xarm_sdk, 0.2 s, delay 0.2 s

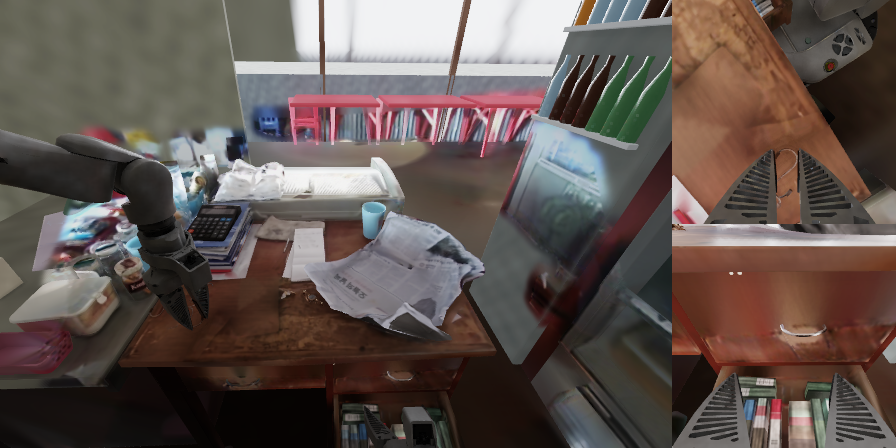R 328 -117 -135, 78 1 -62, 1 -100 0, 119. L 445 331 42, -2 -1 -100, -85 53 1, 29. Base. Camera 43 25 551, 84 -1 -54, -1 -100 1
right.set_servo_cartesian([327.6, -116.7, -134.8, 179.8, -51.7, 0.6])
right.set_gripper_position(843)
left.set_servo_cartesian([445.4, 330.8, 41.6, 179.4, -0.8, -122.1])
left.set_gripper_position(202)
base.move(0.0, 0.0, 0.0)

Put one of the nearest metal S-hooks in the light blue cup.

right.set_servo_cartesian([327.7, -116.7, -134.8, 180.1, -51.6, 0.4])
left.set_servo_cartesian([464.8, 347.1, 110.5, 181.1, -6.0, -98.1])
left.set_gripper_position(195)
base.move(0.0, 0.1, 0.0)
